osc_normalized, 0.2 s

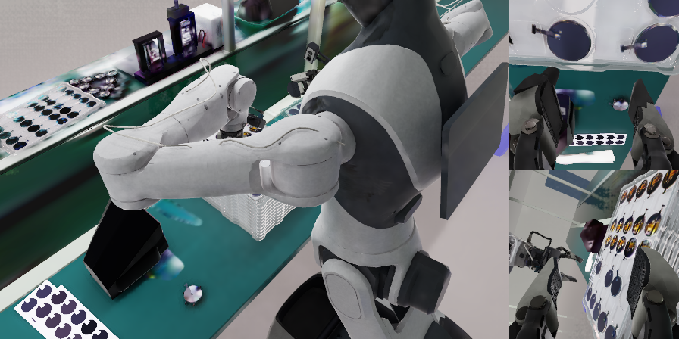R 376 -227 278, 58 82 -1, 34 -25 -91, 59. L 290 122 219, 0 -1 -100, -100 -9 0, 55. Camera -237 624 937, 47 -52 -71, -74 -67 0

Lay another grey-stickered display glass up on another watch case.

[0.000, 0.000, 0.000, 0.000, 0.000, 0.000, 0.00, 0.031, -0.139, 0.000, -0.005, 0.014, -0.078, 0.09]
